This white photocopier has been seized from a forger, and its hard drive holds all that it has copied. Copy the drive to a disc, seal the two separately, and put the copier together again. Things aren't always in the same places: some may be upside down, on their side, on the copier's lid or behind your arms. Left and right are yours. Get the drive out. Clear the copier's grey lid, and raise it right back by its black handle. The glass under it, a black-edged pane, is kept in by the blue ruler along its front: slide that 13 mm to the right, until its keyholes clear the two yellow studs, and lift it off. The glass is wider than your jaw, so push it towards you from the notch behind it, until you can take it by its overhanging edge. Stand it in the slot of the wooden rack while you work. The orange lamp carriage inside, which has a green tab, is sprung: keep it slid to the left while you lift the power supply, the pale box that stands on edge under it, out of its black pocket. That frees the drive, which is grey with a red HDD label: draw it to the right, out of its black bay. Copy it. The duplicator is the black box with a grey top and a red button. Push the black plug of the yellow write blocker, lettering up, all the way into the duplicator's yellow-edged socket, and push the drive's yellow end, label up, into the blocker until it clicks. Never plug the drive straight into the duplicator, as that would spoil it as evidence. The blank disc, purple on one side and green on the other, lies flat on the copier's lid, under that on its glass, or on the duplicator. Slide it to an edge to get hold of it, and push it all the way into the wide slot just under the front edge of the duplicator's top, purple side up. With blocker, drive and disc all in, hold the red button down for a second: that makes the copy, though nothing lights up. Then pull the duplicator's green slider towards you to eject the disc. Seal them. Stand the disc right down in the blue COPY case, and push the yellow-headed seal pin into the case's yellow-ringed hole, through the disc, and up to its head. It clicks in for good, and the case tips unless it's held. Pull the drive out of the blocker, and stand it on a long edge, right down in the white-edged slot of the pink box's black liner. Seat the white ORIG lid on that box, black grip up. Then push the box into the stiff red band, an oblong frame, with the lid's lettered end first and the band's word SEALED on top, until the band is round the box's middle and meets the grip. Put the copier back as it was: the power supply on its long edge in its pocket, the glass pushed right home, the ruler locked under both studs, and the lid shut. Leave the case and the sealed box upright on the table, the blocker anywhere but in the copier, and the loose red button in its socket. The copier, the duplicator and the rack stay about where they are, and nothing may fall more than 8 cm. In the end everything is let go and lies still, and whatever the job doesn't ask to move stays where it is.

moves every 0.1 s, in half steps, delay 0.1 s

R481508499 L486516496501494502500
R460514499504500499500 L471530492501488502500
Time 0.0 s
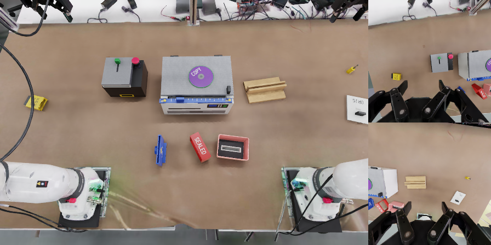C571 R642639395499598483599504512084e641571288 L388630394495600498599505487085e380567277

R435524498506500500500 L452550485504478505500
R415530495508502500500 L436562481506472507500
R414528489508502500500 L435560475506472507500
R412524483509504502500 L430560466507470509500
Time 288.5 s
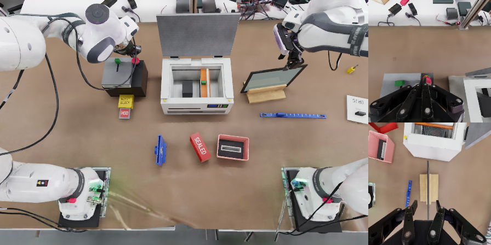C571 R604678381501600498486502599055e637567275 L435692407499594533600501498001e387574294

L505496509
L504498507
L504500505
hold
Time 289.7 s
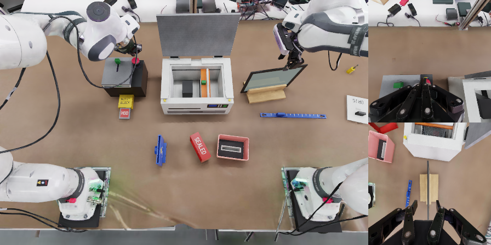C571 R604678381501600498486502599055e637567275 L435692408500594533600501498001e387574296

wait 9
L499508496
L499518496
L501528496
L503540495
L503548497
L506552500501496496500
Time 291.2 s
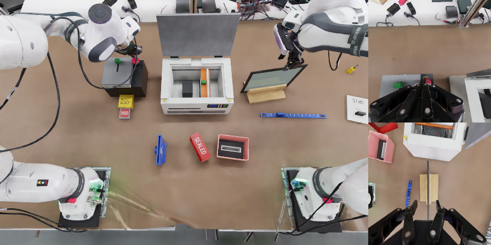C571 R604678381501600498486502599055e637567275 L435694408499595533600503496001e387575297

L506552500503494495500
L509548502503494495500
L507548496501496496500
L509550493499496496500
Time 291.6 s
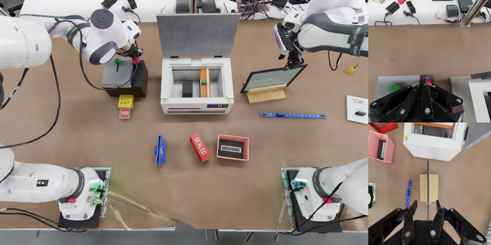C571 R604678381501600498486502599055e637567275 L435698409499594534600503496001e387576299

L508556491498496494500
L508562491496496495500
L506568490496496495500
L506574490496496495500
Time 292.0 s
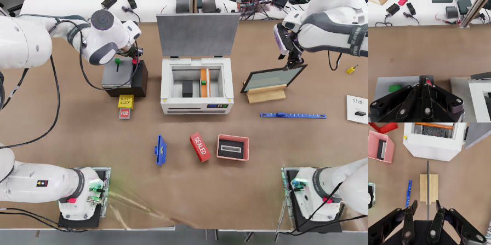C571 R604678381501600498486502599055e637567275 L435698409499594535600503496001e387576299

L506574486495496495500
L506572484493496496500
L505572482493496496500
L505572482493496496500
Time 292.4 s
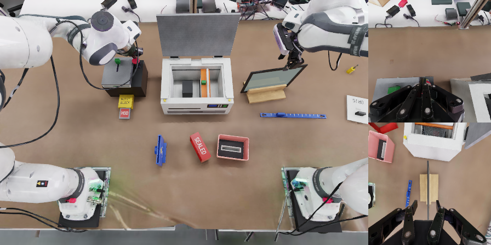C571 R604678381501600498486502599055e637567275 L435698410499593537600502496001e387576299

L505572482493496496500
L505572482493496496500
L505572482493496496500
L505572482493494496500
L505572482493494496500
L505572482493496496500
L505572482491496496500
L505572482491496496500
L505572482491496496500
L505572482491496496500
L505572482491496496500
L505572482491496496500
L505572482491496496500
L505572482491496496500
L505572482491496496500
L505572482491496496500
L505572480491496496500
L505572480491496496500
L505552482491496496500
L505534480491496496500
L505506480491496496500
L505480480491496496500
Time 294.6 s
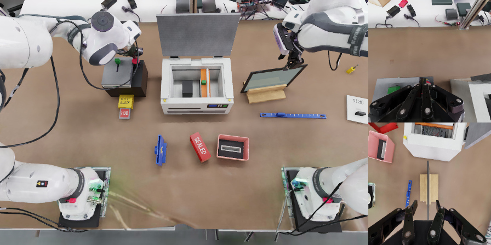C571 R604678381501600498486502599055e637567275 L435698410499593537600502496001e387576299

L503462482493496496500
L500448485495498497500
L481456493
L464466498
